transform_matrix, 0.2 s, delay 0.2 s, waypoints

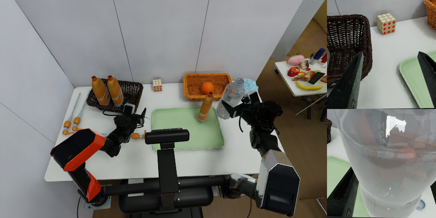R 310 -308 255, 89 42 -16, 42 -91 0, 73. L 353 115 153, 93 -31 -18, -31 -95 1, 66. Camera -131 -7 863, 56 0 -83, -4 -100 -2
right matrix: 0.146 0.424 0.894 0.310 0.069 -0.906 0.418 -0.308 0.987 0.000 -0.162 0.255; gripper: 0.073
left matrix: 0.169 -0.313 0.934 0.353 -0.047 -0.950 -0.310 0.115 0.984 0.009 -0.176 0.153; gripper: 0.066

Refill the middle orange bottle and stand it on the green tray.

right matrix: 0.150 0.426 0.892 0.310 0.075 -0.905 0.419 -0.308 0.986 0.004 -0.167 0.255; gripper: 0.033
left matrix: 0.163 -0.193 0.967 0.388 -0.033 -0.981 -0.191 0.234 0.986 -0.001 -0.167 0.153
